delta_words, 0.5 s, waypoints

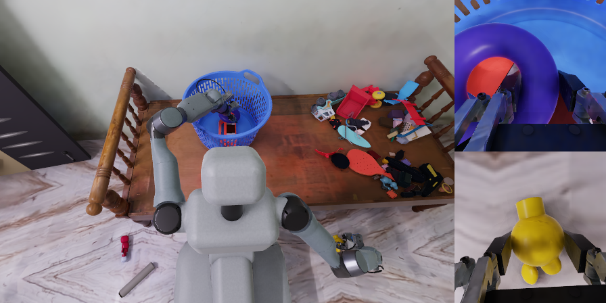R 708 1481 210, -4 93 36, 99 0 11, 58. L 47 1067 866, 40 88 25, 54 -1 -84, 42. Camera 1117, 0 86 51, 100 0 0

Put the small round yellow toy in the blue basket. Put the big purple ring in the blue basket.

R down 1 tipaway 0 close 41 L left 1 down 2 away 1 tipaway 0 close 42
